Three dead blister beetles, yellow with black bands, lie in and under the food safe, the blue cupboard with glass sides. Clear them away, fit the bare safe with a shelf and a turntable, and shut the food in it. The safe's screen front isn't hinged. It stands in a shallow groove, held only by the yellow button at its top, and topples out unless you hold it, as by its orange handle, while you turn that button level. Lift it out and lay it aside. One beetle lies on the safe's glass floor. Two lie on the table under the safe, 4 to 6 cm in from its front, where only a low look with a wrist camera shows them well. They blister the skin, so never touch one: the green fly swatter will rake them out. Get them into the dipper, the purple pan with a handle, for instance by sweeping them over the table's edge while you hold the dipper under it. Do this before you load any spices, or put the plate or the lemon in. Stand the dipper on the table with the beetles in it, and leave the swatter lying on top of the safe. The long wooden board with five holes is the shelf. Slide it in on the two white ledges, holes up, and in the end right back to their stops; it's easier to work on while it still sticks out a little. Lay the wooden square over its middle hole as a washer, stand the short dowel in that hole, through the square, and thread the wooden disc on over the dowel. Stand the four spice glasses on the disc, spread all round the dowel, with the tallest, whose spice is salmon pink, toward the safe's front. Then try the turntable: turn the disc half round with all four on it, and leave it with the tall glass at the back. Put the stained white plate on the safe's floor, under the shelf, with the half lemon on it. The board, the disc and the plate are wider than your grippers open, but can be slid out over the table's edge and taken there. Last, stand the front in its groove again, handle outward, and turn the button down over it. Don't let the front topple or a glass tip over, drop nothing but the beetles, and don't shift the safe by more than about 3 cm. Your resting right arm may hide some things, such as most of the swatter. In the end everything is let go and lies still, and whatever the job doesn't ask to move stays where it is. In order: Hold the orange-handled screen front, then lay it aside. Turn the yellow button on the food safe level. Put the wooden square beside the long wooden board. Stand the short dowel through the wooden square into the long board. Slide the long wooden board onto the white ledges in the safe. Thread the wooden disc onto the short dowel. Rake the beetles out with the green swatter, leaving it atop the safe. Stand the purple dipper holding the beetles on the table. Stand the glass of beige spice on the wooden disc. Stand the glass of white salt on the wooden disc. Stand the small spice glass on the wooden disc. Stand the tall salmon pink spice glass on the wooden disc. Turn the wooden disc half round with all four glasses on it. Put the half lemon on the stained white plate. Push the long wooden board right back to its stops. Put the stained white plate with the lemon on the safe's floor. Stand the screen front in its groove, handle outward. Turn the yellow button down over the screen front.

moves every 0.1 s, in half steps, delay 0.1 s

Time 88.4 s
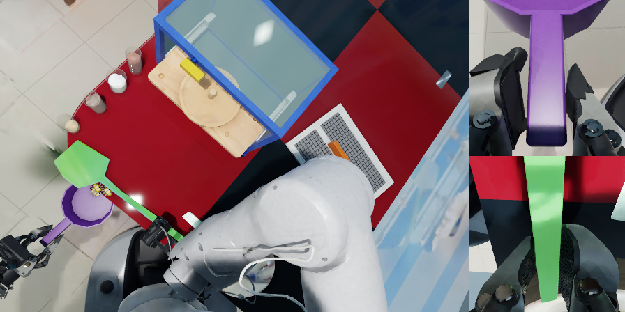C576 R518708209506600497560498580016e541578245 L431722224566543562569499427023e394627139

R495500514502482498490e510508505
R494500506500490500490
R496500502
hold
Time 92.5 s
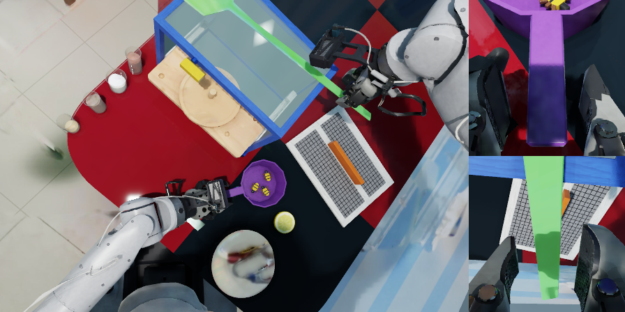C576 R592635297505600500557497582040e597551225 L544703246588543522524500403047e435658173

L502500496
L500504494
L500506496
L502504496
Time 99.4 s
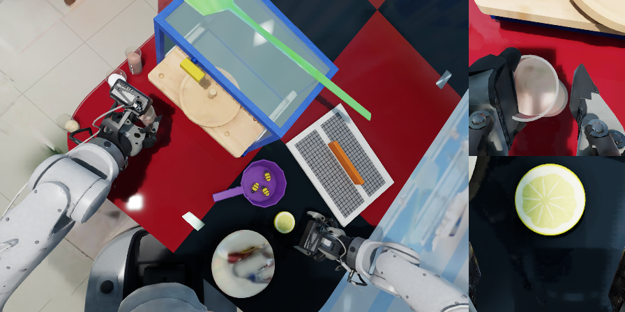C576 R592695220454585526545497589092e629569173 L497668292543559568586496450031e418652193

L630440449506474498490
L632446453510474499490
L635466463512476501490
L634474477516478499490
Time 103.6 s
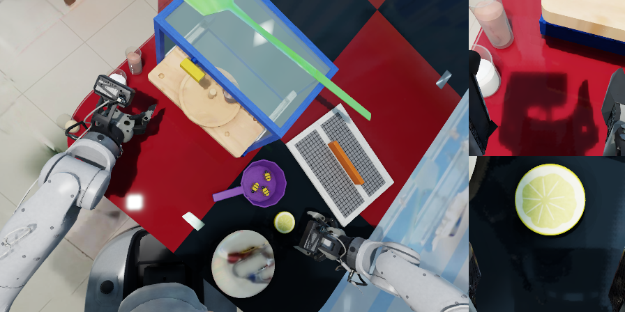C576 R592695220454585526545497589092e629569173 L481682308539548579590500456075e414652189

L405556536498504500500
L434536526
L455520519e498498504
L483506509e504502500
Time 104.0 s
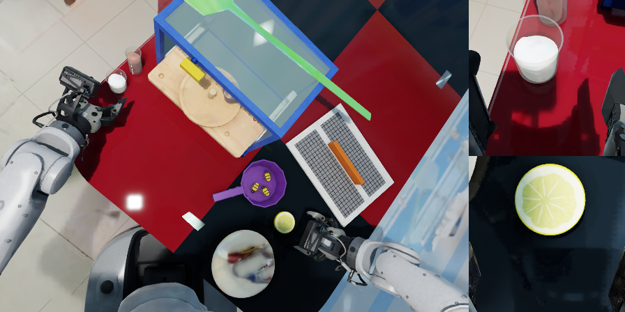C576 R592695220454585526545497589092e629569173 L465691313541549577588499453075e408649189

L494502504
hold
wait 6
L503510510
L507520519
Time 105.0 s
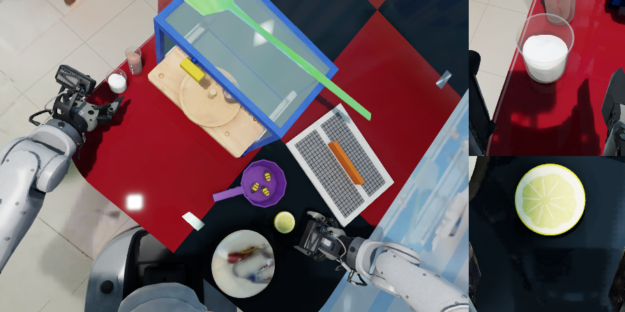C576 R592695220454585526545497589092e629569173 L463692314541548577589499454075e409649190

L514536535
L519544547500502500500
L519534543
L514520533
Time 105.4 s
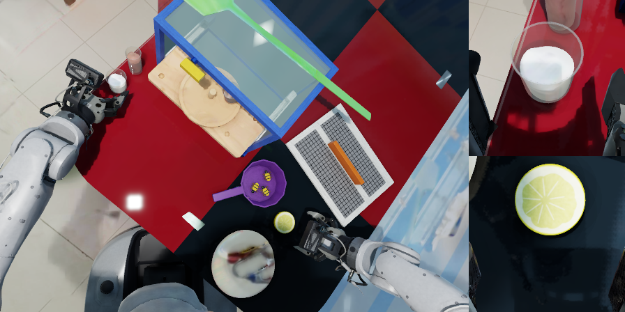C576 R592695220454585526545497589092e629569173 L466699321541548577588499453075e414650196

L509508519502500500460
L504504506500500500460
L500502500500500500464
L500500502500500500483
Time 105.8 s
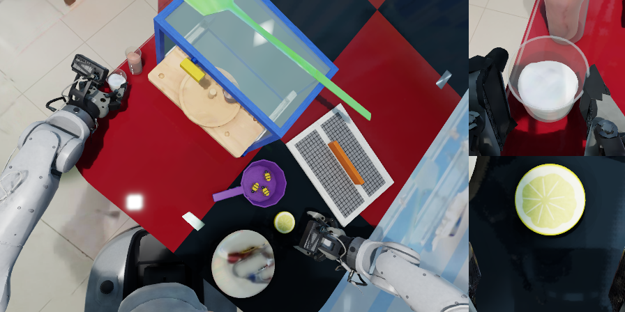C576 R592695220454585526545497589092e629569173 L468701324541548577588499453042e417650200

L500500502500500500489
L500500500500500500489
L500500500500500500489
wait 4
L500484500
L500470500
L519440485500504500490
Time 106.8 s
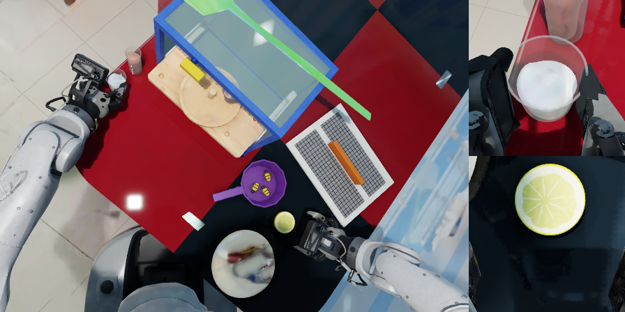C576 R592695220454585526545497589092e629569173 L468700324541548577588499453040e416650199

L536420468500508500490
L562406450502514498490
L572408439502516498490
L579410433502518498490
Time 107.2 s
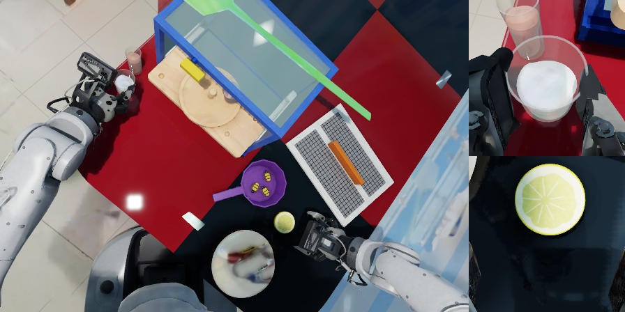C576 R592695220454585526545497589092e629569173 L478682315547549574584499446040e413650196

L583412431500520500490
L581412431500520500490
L583410433502518498490
L579422455502514498490e529508514
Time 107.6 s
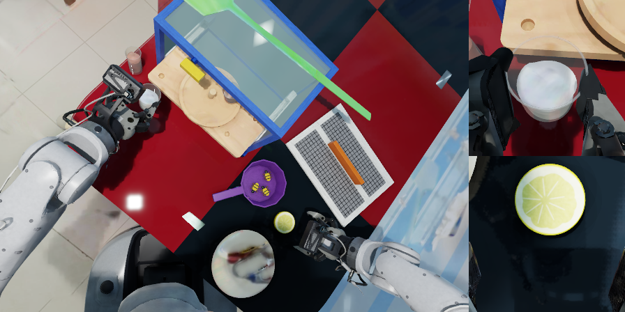C576 R592695220454585526545497589092e629569173 L493668303555549567578499437040e413650195

L580436473502512498490e542508527
L567466513502508500490
L557490542
L550506560
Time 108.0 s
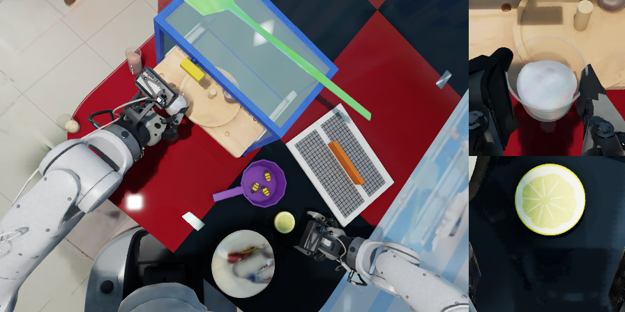C576 R592695220454585526545497589092e629569173 L507658300560549564573499432040e420651200

L556506560
L556506562
L556508562
L543506549
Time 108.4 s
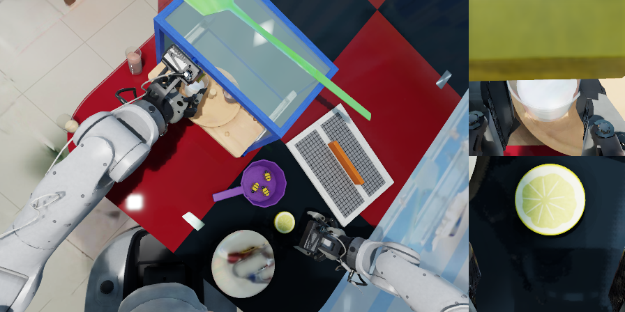C576 R592695220454585526545497589092e629569173 L519661314560549564573499432040e431648211

L534506536
L517510521
L507514509
L502510502500500500518
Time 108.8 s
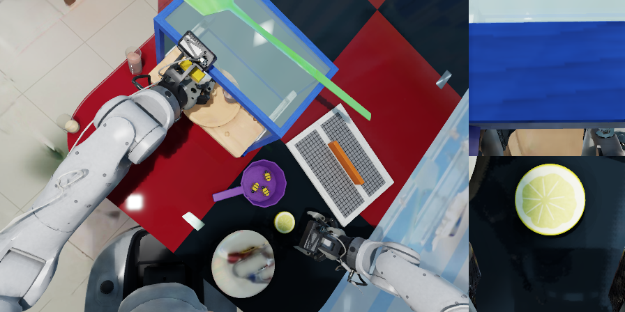C576 R592695220454585526545497589092e629569173 L523662318560549564573499432040e436646215

L502502500500500500518
L502500500500500500514
hold
hold
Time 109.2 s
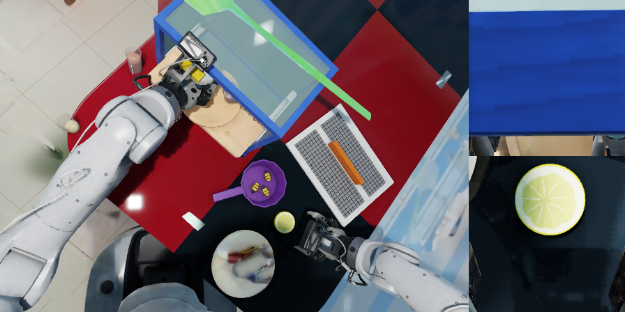C576 R592695220454585526545497589092e629569173 L524663318560549564573499432056e436646215

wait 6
L491496489
L481492481
L457486455
L438484436
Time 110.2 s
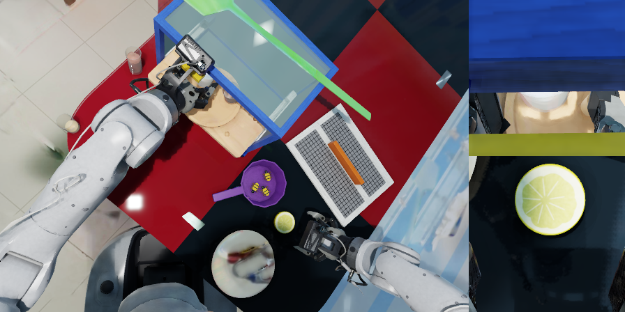C576 R592695220454585526545497589092e629569173 L521662315560549564573500432056e433647212

L425488427
L421494426
L401520445500494500500
L388544462500490500500
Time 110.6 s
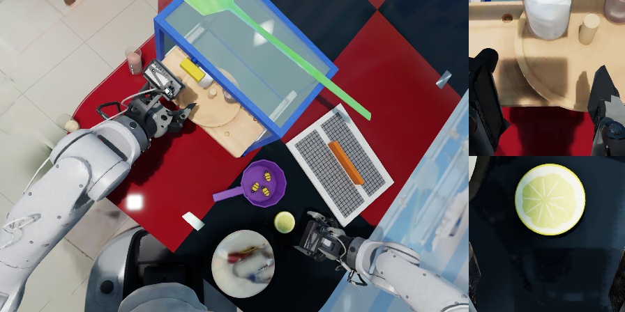C576 R592695220454585526545497589092e629569173 L507660302560548564573500432056e420650200

L378560468498490500510
L380558468498490500510
L378558470500490502507e446484414
L382558470500490502500e452480417
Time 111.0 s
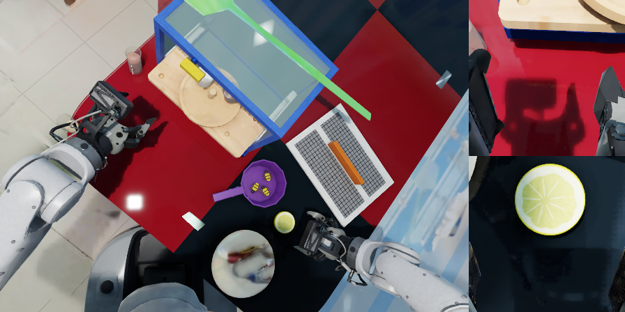C576 R592695220454585526545497589092e629569173 L484670296556548568578500437065e406648184

L378560470498488500500
L378560470498490500500
L378560470498490502500
L378560470498488502500
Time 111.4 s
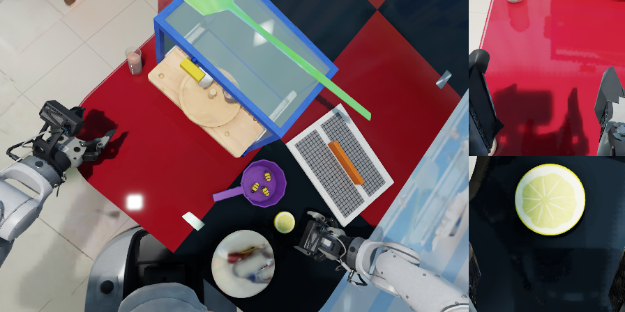C576 R592695220454585526545497589092e629569173 L460681290551547572582500442066e397643170

L388554470498490502500
L398552473498490502500
L427534481498494502500
L453524487
